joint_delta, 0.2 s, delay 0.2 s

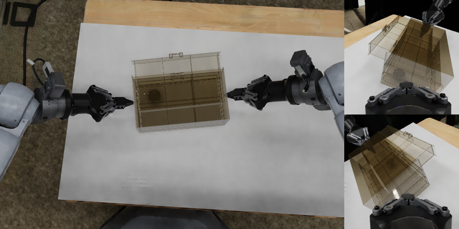R joints -37 49 -9 71 23 -24 -66, 456 -136 60, 8 76 -64, 86 -38 -35, 0. L joints 58 -54 -11 -83 -15 16 56, 421 106 57, 22 -80 -56, -88 -41 24, 0. Camera 158 -14 1013, 24 2 -97, 6 -100 0

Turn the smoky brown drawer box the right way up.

R450461524601480637535500 L542520485411550386454500
